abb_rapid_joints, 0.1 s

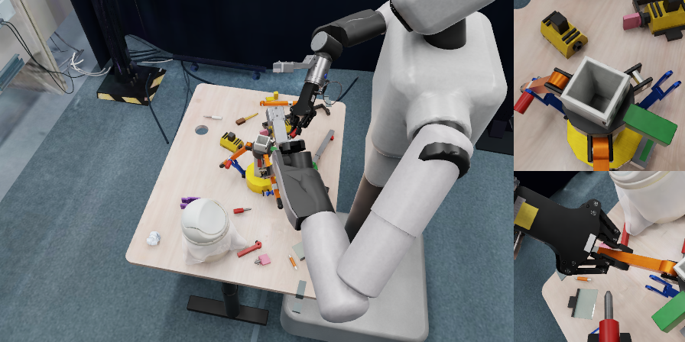R joints -29 60 -3 -125 60 39 29, 254 -98 257, 17 81 -56, 66 -52 -54, 15. L joints -30 43 69 -121 -44 60 5, 305 12 180, 26 -42 -87, -91 -41 -8, 12. Camera 214 696 1121, 11 -59 -80, -98 -19 0
T_ROB_R: MoveAbsJ [-29.3,60.2,-3.0,-125.0,59.7,38.7,28.8], vmax, fine, tool0;
T_ROB_R: g_MoveTo 14.6;
T_ROB_L: MoveAbsJ [-30.0,43.3,69.1,-120.8,-43.6,60.1,5.5], vmax, fine, tool0;
T_ROB_L: g_MoveTo 11.9;

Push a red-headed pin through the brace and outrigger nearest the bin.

T_ROB_R: g_MoveTo 0.0;
T_ROB_L: MoveAbsJ [-30.3,43.0,68.9,-120.7,-44.0,60.7,5.5], vmax, fine, tool0;
T_ROB_L: g_MoveTo 0.0;
